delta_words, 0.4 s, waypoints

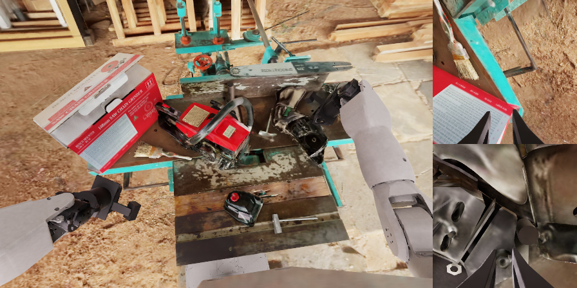R 415 742 509, -17 98 13, 60 0 80, 15. L -301 634 184, 2 88 47, -38 44 -81, 21. Base. Head -8 61. Camera 788, 0 88 48, 100 0 0

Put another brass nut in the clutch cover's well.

R left 8 up 32 near 20 tipaway 0 close 15 L left 1 tipaway 0 open 1 B500500501 E500501
